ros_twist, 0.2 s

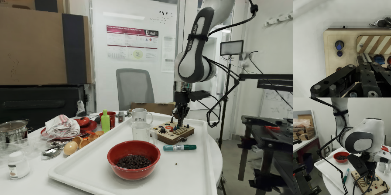R 457 -202 58, 0 0 -100, 39 92 0, 0. Camera 350 487 312, 38 -91 -17, -92 -39 1

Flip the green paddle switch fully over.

twist: {linear: {x: 0.016, y: -0.002, z: 0.040}, angular: {x: 0.00, y: 0.00, z: 0.00}}
gripper: {position: 0.000}
